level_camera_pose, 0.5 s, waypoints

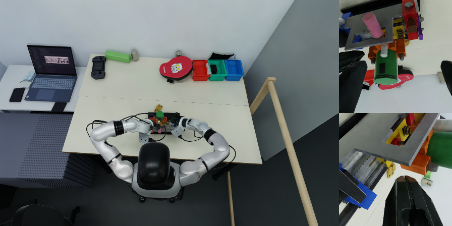R 31 988 486, -70 58 42, -50 -82 29, 0. L -76 919 427, 13 87 48, -96 0 27, 80. Camera 1126, 2 88 48, 100 -2 0
R508747372430558542450418529000 L481730357513587548404500527080

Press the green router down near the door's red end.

R507746372428555542452417528000 L481730357513587547404500527082
